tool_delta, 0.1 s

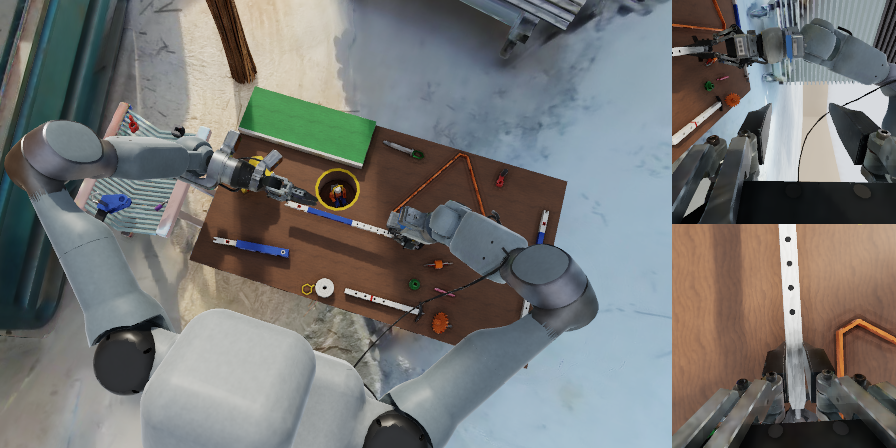R 168 1337 293, -31 94 12, 30 -2 95, 14. L -53 1084 320, 94 13 -32, 11 -99 -9, 50. Camera 1541, 0 97 24, 100 0 0

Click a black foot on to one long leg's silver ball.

R499502502501500501486 L500500500500500500501
